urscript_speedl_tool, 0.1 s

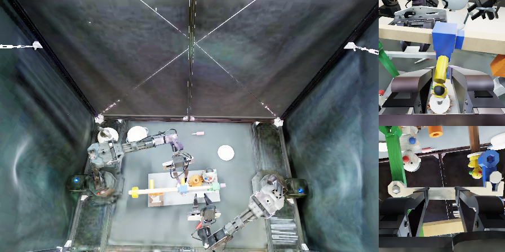R 75 1085 158, -13 27 95, -98 -16 -9, 35. L -14 1049 222, 21 49 -85, -97 -2 -25, 17. Camera 1256, 2 90 45, 100 -2 0

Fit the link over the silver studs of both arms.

speedl(in_tool([0.000, 0.000, 0.000, 0.00, 0.00, 0.00]), a=5) # right
rq_move(255) # right
speedl(in_tool([-0.006, -0.001, -0.006, 0.00, 0.00, 0.00]), a=5) # left
rq_move(246) # left
